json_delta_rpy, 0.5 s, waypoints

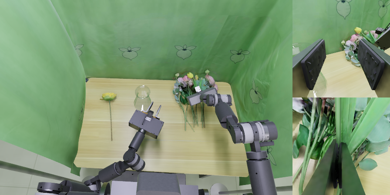R 628 -260 94, 53 -3 -85, 34 -91 24, 0. L 482 -3 215, 91 -38 -14, -39 -92 0, 39. Camera 39 35 1246, 43 1 -90, 5 -100 1

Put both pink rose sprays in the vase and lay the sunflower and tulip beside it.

{"right": {"position": {"x": -1.2, "y": 5.4, "z": 11.7}, "rotation": {"roll": 0.8, "pitch": -0.8, "yaw": -0.2}}, "left": {"position": {"x": 0.0, "y": -0.1, "z": 0.1}}}
